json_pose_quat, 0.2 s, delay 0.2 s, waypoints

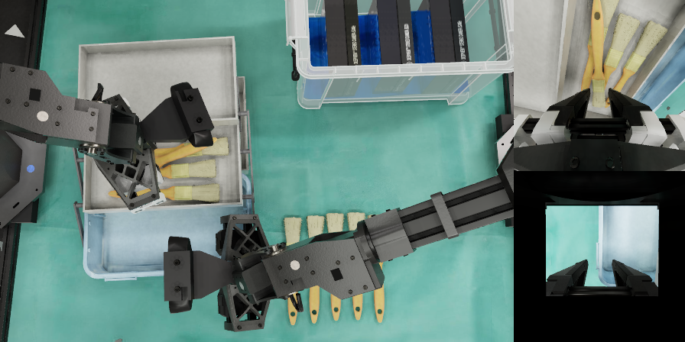R -165 67 68, -3 41 -91, 100 6 0, 40. L -13 189 108, 0 2 -100, -92 -39 0, 30. Camera -150 0 799, 18 3 -98, 1 -100 -2
{"right": {"position": [-0.165, 0.067, 0.068], "rotation": [0.153, -0.671, -0.711, -0.144], "gripper": 0.040}, "left": {"position": [-0.013, 0.189, 0.108], "rotation": [0.005, -0.835, 0.550, 0.006], "gripper": 0.030}}

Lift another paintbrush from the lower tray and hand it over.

{"right": {"rotation": [0.152, -0.668, -0.714, -0.144], "gripper": 0.004}, "left": {"position": [-0.012, 0.188, 0.091], "rotation": [0.006, -0.834, 0.552, 0.006]}}
